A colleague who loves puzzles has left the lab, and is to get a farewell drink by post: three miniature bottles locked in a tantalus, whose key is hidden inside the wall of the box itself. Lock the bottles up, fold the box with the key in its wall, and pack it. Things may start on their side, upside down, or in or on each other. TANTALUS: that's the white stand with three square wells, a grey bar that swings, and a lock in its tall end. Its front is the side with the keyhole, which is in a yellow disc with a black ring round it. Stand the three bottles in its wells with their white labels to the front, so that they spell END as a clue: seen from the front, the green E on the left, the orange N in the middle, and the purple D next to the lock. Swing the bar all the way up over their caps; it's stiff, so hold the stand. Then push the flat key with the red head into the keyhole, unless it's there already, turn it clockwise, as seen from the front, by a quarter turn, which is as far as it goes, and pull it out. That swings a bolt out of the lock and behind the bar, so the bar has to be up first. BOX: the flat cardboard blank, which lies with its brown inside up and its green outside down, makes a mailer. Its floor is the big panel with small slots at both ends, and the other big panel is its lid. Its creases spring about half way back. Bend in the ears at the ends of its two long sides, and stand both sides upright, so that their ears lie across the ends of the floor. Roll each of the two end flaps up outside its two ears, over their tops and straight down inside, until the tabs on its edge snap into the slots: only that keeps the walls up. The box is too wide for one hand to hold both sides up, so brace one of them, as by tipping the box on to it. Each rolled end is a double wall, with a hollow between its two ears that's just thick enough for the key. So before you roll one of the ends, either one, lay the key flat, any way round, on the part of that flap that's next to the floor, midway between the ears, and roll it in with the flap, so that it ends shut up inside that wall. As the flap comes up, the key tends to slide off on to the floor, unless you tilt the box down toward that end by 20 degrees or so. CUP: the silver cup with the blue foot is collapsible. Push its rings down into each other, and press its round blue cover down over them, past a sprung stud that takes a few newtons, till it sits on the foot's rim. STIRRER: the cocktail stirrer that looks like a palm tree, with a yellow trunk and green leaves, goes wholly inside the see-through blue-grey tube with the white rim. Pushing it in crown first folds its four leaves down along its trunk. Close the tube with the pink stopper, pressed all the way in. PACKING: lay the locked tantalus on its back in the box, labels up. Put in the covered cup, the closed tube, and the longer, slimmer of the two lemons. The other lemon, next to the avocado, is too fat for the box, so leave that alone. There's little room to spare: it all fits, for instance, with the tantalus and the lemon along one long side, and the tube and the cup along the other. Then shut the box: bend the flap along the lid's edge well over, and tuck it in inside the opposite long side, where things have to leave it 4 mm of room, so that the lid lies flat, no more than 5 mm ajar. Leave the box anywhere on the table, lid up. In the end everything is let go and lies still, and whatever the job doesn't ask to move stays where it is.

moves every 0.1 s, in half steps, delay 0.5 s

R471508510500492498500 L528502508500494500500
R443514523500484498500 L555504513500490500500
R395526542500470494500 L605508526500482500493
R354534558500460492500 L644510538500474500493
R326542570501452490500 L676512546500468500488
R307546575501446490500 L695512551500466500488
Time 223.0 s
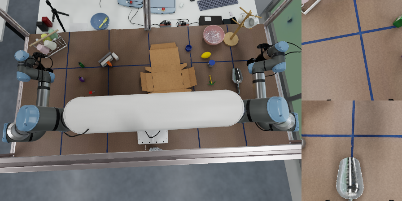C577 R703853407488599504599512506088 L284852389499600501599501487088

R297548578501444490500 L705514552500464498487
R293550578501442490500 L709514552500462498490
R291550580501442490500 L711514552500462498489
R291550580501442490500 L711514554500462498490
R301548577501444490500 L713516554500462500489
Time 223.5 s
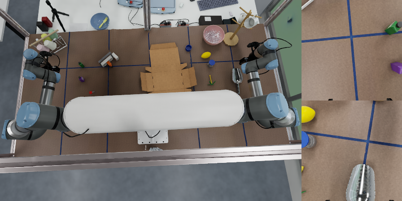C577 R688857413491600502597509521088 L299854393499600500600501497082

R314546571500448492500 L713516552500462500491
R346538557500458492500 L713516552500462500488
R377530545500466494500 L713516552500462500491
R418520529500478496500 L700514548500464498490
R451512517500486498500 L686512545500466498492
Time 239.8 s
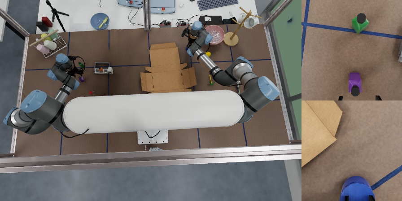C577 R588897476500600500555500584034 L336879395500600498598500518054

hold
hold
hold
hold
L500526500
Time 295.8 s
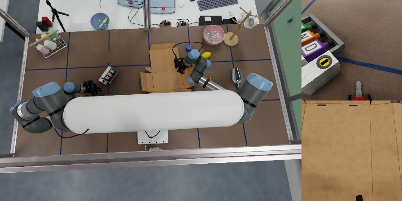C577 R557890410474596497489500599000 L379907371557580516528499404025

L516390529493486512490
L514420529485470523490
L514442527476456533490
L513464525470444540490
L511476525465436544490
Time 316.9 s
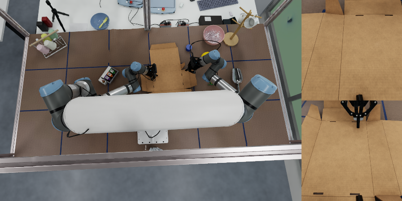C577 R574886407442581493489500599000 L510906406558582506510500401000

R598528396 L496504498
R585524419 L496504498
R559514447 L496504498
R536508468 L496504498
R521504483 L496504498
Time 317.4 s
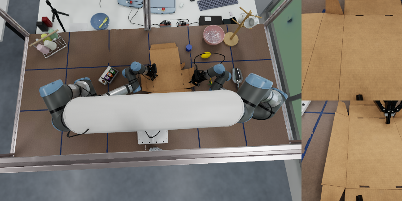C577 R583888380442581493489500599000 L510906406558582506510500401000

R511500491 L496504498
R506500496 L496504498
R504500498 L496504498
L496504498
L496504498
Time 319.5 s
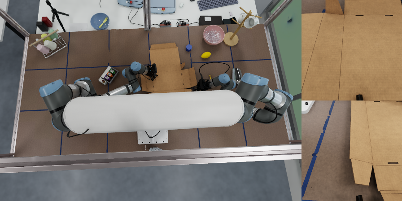C577 R593900367442581494489500599000 L510906406558582506510500401000

R449452517 L496504498
R443452517 L496504498
R439458514 L496504498
R453450509 L496504498
R470442506 L496504498
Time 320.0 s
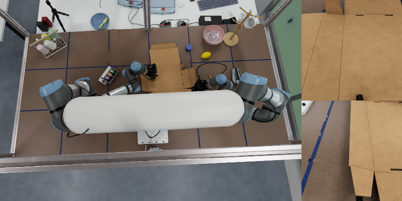C577 R588901367442581494489500599000 L510906406558582506510500401000

R480436503500500498500 L496504498
R484430501 L496504498
R474444496501502486514 L496504498
R460456494501502476507 L496504498
R427472486504500458518 L496504498
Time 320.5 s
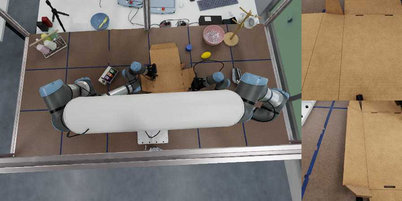C577 R580894369442581494489500599000 L510906406558582506510500401000

R399484480505500442518 L496504498
R375490475508500432517 L496504498
R362492470508498424522 L496504498
R356496468509498422523 L496504498
R354498467507498420522 L496504498
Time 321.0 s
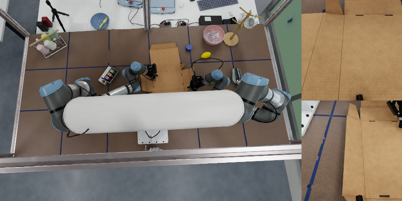C577 R576885369446584494490501600006 L510906406558582506510500401000

R346502469506498438520 L496504498
R337506473504498458519 L496504498
R331514474501498476518 L496504498
R327524478501498488517 L496504498
R327530482500500494517 L496504498
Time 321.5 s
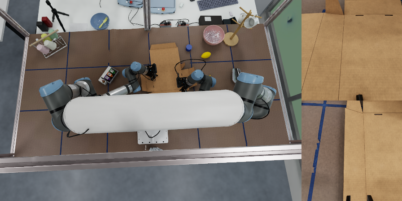C577 R557885366477597498491500600029 L510906406558582506510500401000

R329532484500500498516 L496504498
R356528488500500498511 L496504498
R382524489500500500510 L496504498
R420516491 L496504498
R450510495 L496504498
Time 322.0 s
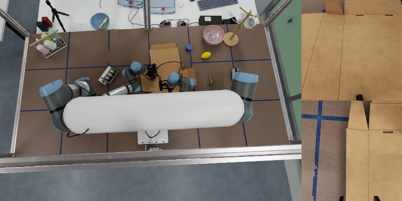C577 R533886363499600499490500600053 L510906406558582506510500401000

R472506496 L496504498
R486504497 L496504498
R492502498 L496504498
R496502498 L496504498
L496504498
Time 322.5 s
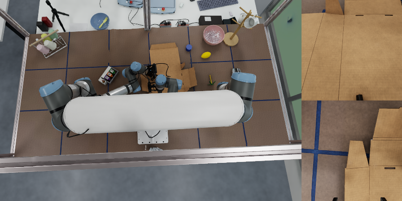C577 R513890361499600499490500600067 L510906406558582506510500401000

L496504498
L496504498
L496504498
L496504498
L496504498
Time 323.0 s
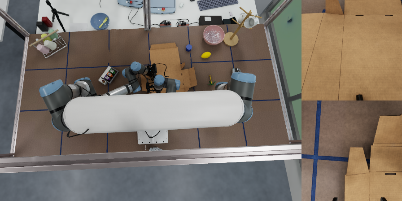C577 R511891361499600499490500600067 L510906406558582506510500401000

L496504498
R500526502 L496504498
R498554502 L496504498
R498578502 L496504498
R500592502 L496504498
R500590502 L496504498
R502582502 L496504498
R502558502 L496504498
R502538502 L496504498
R502520504 L496504498
R502510508 L496504498
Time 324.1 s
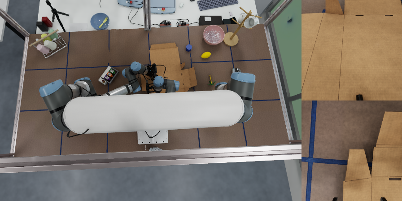C577 R510898361499600500490500600067 L510906406558582506510500401000

R501496512500500498493 L496504498
R501484514500500500493 L496504498
R499470518500500500486 L496504498
R499462518500500500486 L496504498
R499456522500500500482 L496504498
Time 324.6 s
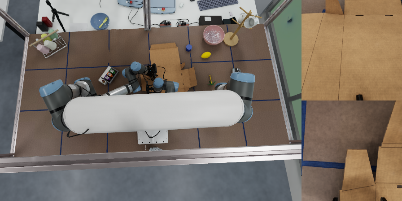C577 R510906361499600499490500600067 L510906406558582506510500401000

R499454522500500500482 L496504498
R498456526500500500476 L496504498
R498456526500500500476 L496504498
R498462530502500500468 L496504498
R498466530500500500469 L498504498
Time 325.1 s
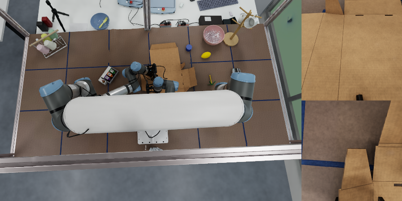C577 R510904362499600499490501600057 L510906406557582506510500401000

R499476524500500500481 L498504498
R499482518500500500482 L496504498
R499488512500500500485 L496504498
R500492508500500500488 L496504498
R500494506500500500488 L496504498
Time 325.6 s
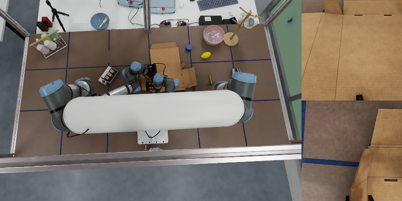C577 R509898366500600499490501599030 L510906406557582506510500401000

R500496504500500500488 L498504498
R500498502500500500495 L496504498
L496504498
L496504498
L496504498
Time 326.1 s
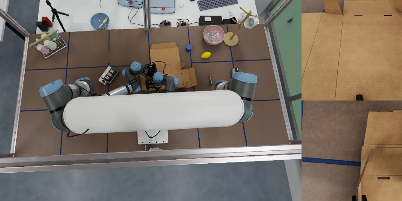C577 R509896368500600499490501600008 L510906406558582506510500401000

L496504498
L496504498
L496504498
L496504498
L496504500
L496504498
L496504498
L496504498
L496504498
L496504500
L496504500
L496504500
L496504500
L496504500
L496504500
L496504500
L482482499
L468458498
L442420497
L422384499
L400378498498494502500
L384382497498486506500
R476496505500506500497 L358404494495474510514
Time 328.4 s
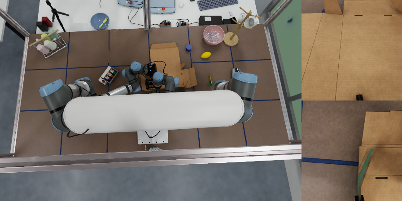C577 R509896368499600499490501599004 L510906405557582506510500401000

R452494507500512500497 L336422492491462516507
R427494514500520500497 L312438491489450519512
R411494517500528500497 L294448488489442521512
R399496522500536500497 L280452487487438523509
R390498526500542500497 L272454487487434525508
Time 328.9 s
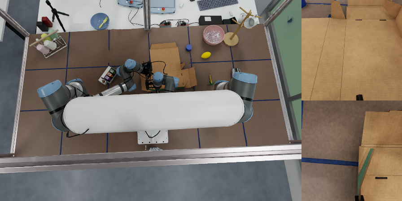C577 R509896368499600499490501599003 L498891405556582506513499401000

R388498534500546500497 L270454487487434525512
R385500541500548500497 L269454485487434525510
R393498552500554500497 L276456489487434525512
R402498562500562500497 L286458492489436525510
R418498573500568500497 L324464502487440523510
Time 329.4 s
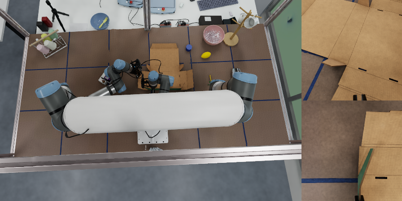C577 R499895370499600499501501600003 L470882403545588514537496407011

R431498582500574500497 L359470512485444521509
R447498591500578500497 L403478516477446517507
R458498596500582500497 L435484518469448512505
R474498605500584500497 L459488520463448508506
R486498609500584500497 L477488521462448506500
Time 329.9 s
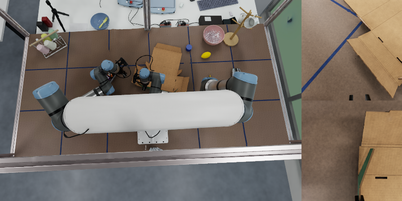C577 R483895376499600499527501596003 L437877401527594520567497425024

R501498614500584500497 L485492523460448506505
R513498617502584500496 L491492523460448506505
R525498618502584500496 L494494526458448506505
R535498618502584500496 L498494528458448506500
R545498617500584500496 L502494530458448504505
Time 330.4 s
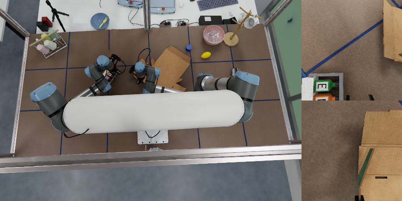C577 R475895389499600499563501578004 L422874403513598513585495447032

R553498615500584500496 L506494532458448504500
R563498614500584500497 L510494533458448504505
R570498612500584500497 L512494533458448504500
R576498611500582500497 L514494533458448504505
R580498609500582500497 L514496533458448506500
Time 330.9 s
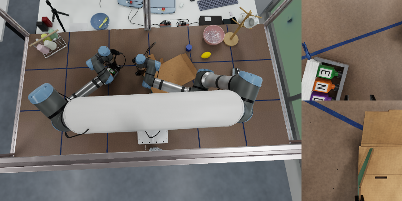C577 R477895406500600500590500543004 L420874406509599494596489474038

R586500607500580500497 L516496531458448506505
R592502606500580500497 L518496529458448506500
R596502600500580500497 L520498527458448504505
R601502596502580500497 L523498525458448504505
R605502588502582500497 L532502528466456504500
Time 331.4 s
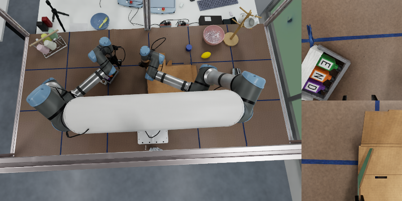C577 R486894423500600500600500501003 L421873410511596475599489503043

R607502582500584500497 L540504530472466502500
R610502575500584500497 L558512531482478501500
R610504567500584500497 L574518528490486501500
R609506552500582500497 L591526523496492500500
R608506540500582500497 L605532514
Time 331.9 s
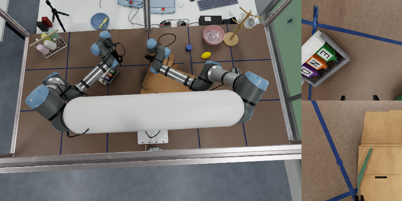C577 R498894438500600501592500461003 L424874414518589458595495531048

R591506527500568500496 L614536511
R575504520500556500497 L618538507
R551502513500538500497 L620538507
R534502508500524500497 L620540505
R520500505500514500497 L620540505
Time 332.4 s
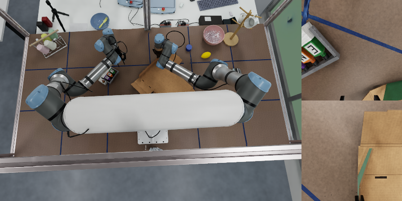C577 R514895448500600501567500426003 L433876418523585452590500543050

R512500505500508500497 L620540505
R508500502 L604534504
R506500502 L588528503
R504500502 L562518502
L540510502
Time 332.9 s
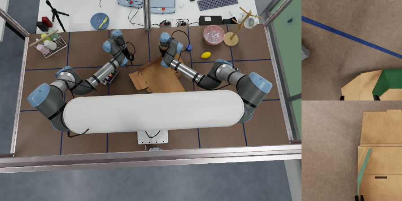C577 R524895451500600501545500411003 L450882419523585452590500543050

L524504501
L514500501
L508500500
L506498500
hold
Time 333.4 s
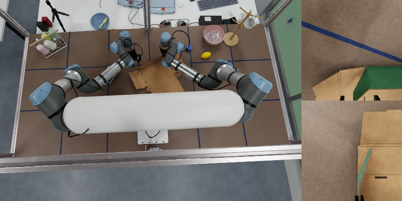C577 R525895451500600500543500410003 L464887420523585452590500543050

hold
hold
hold
hold
hold
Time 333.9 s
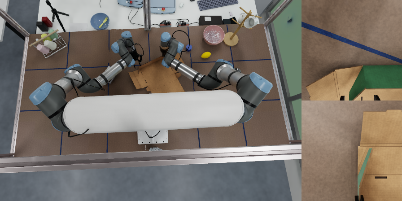C577 R525895452500600501542500409003 L466888420523585452590500543050

L503516488
L507532478
L512550465
L513564457498498502500
L510564459
L512558463
L511544475500498500486
L511530487500498500486
L510520495500498500472
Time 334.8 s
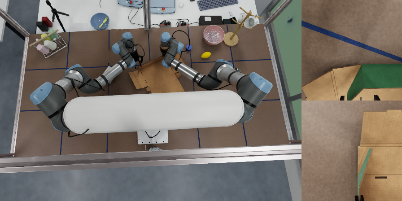C577 R525895452500600501543500410003 L468890418523585452590499543050

L510512501500498500472
L514506505500498500467
L518502507500500500473
L514502507500500500481
L510502505500500500487
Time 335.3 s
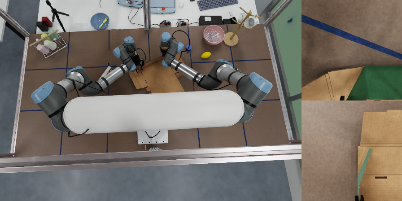C577 R525895452500600501543500410003 L470897413524585452590500544045

L504502502500500500487
L502502500500500500492
L500500500500500500492
L500500500500500500492
hold
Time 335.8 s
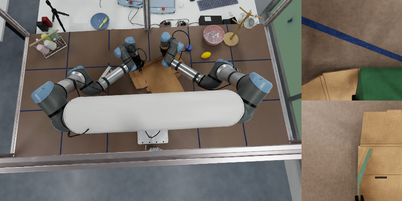C577 R525895452500600501543500410003 L472898414524585452590500544011

hold
hold
hold
hold
hold
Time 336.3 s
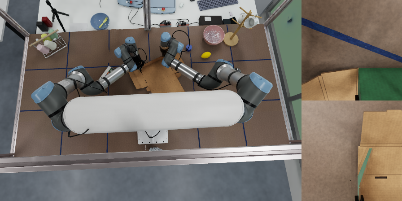C577 R525895452500600501543500410003 L472898414524585452590500544004

hold
R500500500500498500520
R500500500500498500520
R500500500500498500520
R500500500500500500520
R502500500500500500507
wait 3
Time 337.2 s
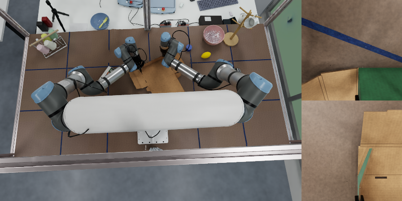C577 R525895452500600501543500410010 L472898414524585452590500544004

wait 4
R508476504500500500506
R510452507500500500506
R516420509500500500513
R521394513502500500513
R519398511502500500511
R519408511502500500510
R514436507
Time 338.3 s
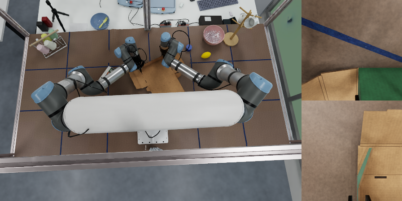C577 R525895451500600500543500410023 L472898414524584452590500544004

R510460505
R506478504
R502488502
R502494502
R500496502
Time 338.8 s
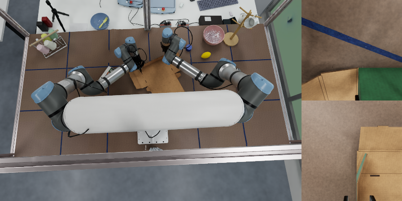C577 R528882453500600501543501410038 L472898414524584452590500544004

hold
hold
hold
hold
R514478493500500500493 L502478498512500507497
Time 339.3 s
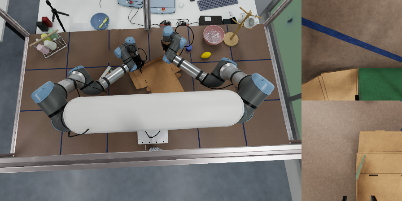C577 R528878453500600501543501410040 L472898414524584452590500544004

R529454484500500500493 L504458498523502511497
R556412469500500500479 L506436496535502516497
R579378456498500500479 L506424494543504521497
R593360445498500500473 L508418498549506523497
R600350436500500500474 L508418500551508523497
R594368429504494498480 L508420504553510523497
R585388425508486496481 L508420506553510523497
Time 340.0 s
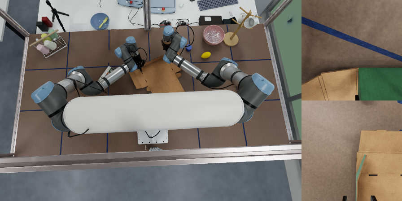C577 R530875453500600501543501410036 L473896414522587456590499544004

R570416428518466493493 L508426508553512523497
R558438433527448490494 L508428508553512521497
R550454435537432486500 L508434508555514521497
R542468432541422482500 L508438506555514519497
R538476428545414481500 L506442506555516519497
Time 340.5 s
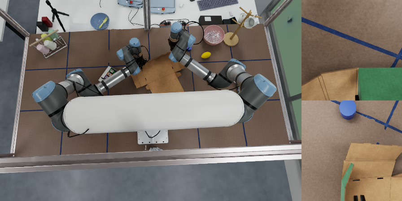C577 R542856445500600501544501410006 L475884415511597478592499540004

R537480422549408481500 L506448504555516519497
R535482416551402479500 L504454504555516517497
R535484412553400479500 L502460502555516517497
R533482410555398479500 L500466502555516515497
R533482408555398479500 L498472500555516513497
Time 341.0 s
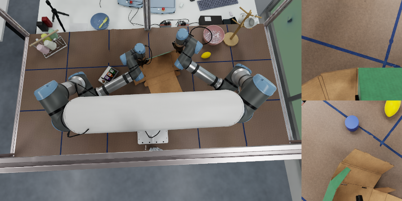C577 R551846435503599516567510426000 L476873416499600506594499533004

R533482408555398479500 L496478498555516513497
R533482408553400479500 L496482496555516511497
R529484418549410483500 L494490492555516511497
R524486425543418484500 L493496488557514511497
R519490441537432486500 L491504485558514509497
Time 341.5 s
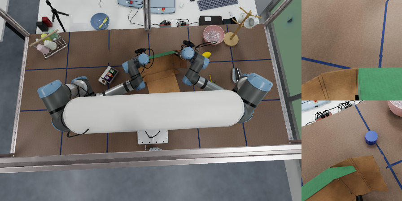C577 R557844423498590543595515472000 L477866417492593535597499525004

R515496451531442488500 L489510483558514509497
R512504459525454491500 L489518479558514507497
R510510465520462493500 L487524477558514507497
R510532471514474495500 L487528477552512507497
R507554476508484496500 L485530479546510505497
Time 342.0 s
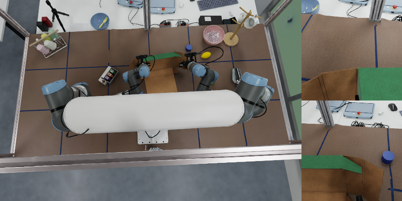C577 R562842411480577560597506524000 L477864417490579561599499516004

R505562484506490498500 L487524483534506504497
R503564490 L491518487522504503497
R502548494 L492512492512502503497
R502534496 L494508494
R502520496 L496508496
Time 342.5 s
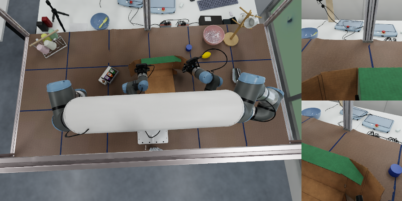C577 R564843405469571564589497546000 L476865415493557582600499509004

R500512496 L496506498
R500506498 L496506498
R500504498 L498504498
hold
hold
